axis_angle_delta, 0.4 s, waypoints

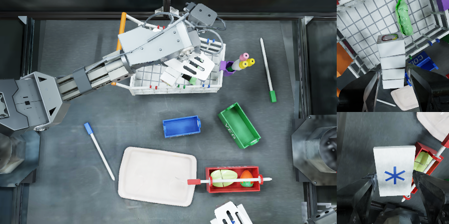R -178 -160 151, 0 0 -100, 89 46 0, 52. L 202 -25 191, 9 -1 -100, -52 -86 -4, 36. Camera 0 1 862, 14 -1 -99, 0 -100 1

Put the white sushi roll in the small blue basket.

right position: 0.0 0.0 -0.1; rotation: -0.62 -0.33 0.71 0.2; gripper: 3.9
left position: -6.5 -1.2 -0.9; rotation: 0.01 -0.26 -0.96 18.6; gripper: 2.9
